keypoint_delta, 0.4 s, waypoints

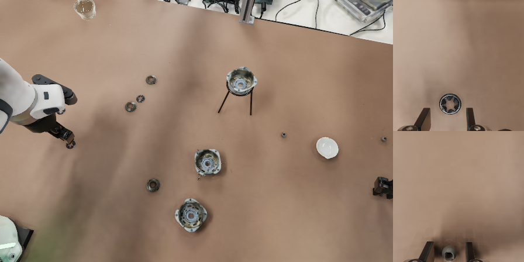R 546 742 121, 0 100 0, 97 0 -24, 33. L -396 701 279, 0 100 0, 89 0 -45, 39. Camera 757, 0 92 39, 100 0 0

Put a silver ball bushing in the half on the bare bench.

R500498500504500499496500501 L500500500497499503505499499
